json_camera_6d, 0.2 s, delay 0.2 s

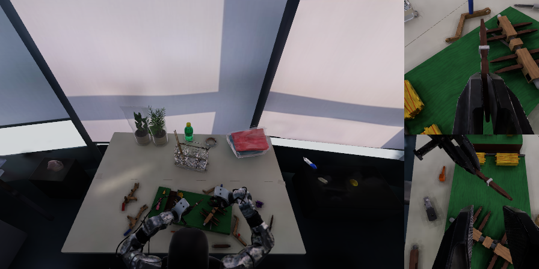R 47 327 929, -80 33 50, 13 -72 68, 27. L -56 371 969, 66 -4 75, 62 60 -51, 6. Camera 1073, 3 -69 -73
{"right": {"position": [0.047, 0.327, 0.929], "rotation": [-0.581, -0.611, -0.538, 0.130, -0.722, 0.680], "gripper": 0.027}, "left": {"position": [-0.056, 0.371, 0.969], "rotation": [0.426, -0.802, -0.420, 0.622, 0.596, -0.508], "gripper": 0.006}}

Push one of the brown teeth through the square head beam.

{"right": {"position": [0.047, 0.327, 0.929], "rotation": [-0.578, -0.612, -0.539, 0.130, -0.721, 0.680], "gripper": 0.026}, "left": {"position": [-0.054, 0.352, 0.962], "rotation": [0.498, -0.698, -0.515, 0.347, 0.704, -0.620], "gripper": 0.000}}
